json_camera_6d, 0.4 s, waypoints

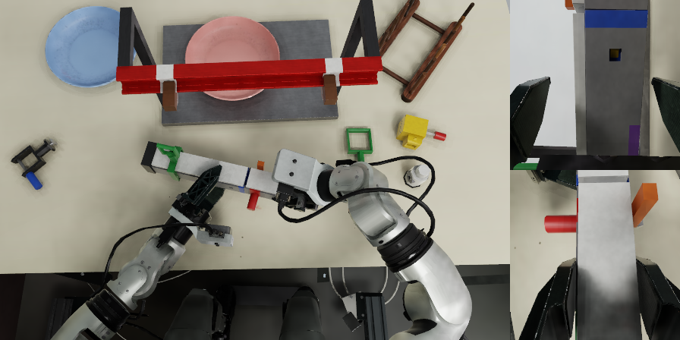R 43 29 756, -66 5 75, 25 -93 28, 38. L -62 13 767, 60 -77 21, 4 29 96, 76. Camera 830, 0 -28 -96
{"right": {"position": [0.043, 0.029, 0.756], "rotation": [-0.708, -0.376, -0.598, 0.251, -0.925, 0.284], "gripper": 0.038}, "left": {"position": [-0.062, 0.013, 0.767], "rotation": [0.802, 0.562, -0.203, 0.039, 0.290, 0.956], "gripper": 0.076}}

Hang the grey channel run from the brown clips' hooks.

{"right": {"position": [0.043, 0.030, 0.756], "rotation": [-0.710, -0.380, -0.593, 0.258, -0.924, 0.283], "gripper": 0.000}, "left": {"position": [-0.058, 0.010, 0.771], "rotation": [0.801, 0.566, -0.195, 0.027, 0.292, 0.956], "gripper": 0.077}}
